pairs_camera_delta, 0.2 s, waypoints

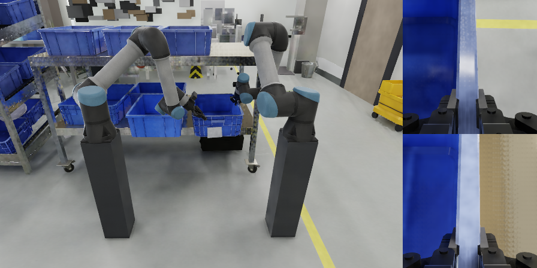R 269 -228 1806, -1 47 88, 100 -1 2, 10. L 17 -108 1558, 74 60 31, 1 45 -89, 10. Camera 758, 0 -89 -45

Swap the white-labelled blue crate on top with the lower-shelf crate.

R: position x=+1 y=+2 z=+2 rotation rx=-0.3 ry=+0.0 rz=-0.1 grip=-10 | L: position x=+1 y=+1 z=+3 rotation rx=+0.1 ry=-0.1 rz=-0.1 grip=-10
